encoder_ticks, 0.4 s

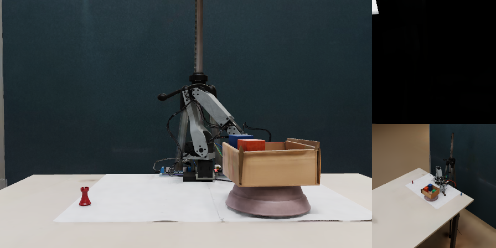R joints -67 -14 62 5 -181, 54 108 18, 24 56 -79, -93 38 -1, 25. Camera 635 -29 141, -100 -1 -5, -1 100 0
1282,1888,2750,2105,-6,25

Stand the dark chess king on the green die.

1282,1895,2755,2093,-6,0
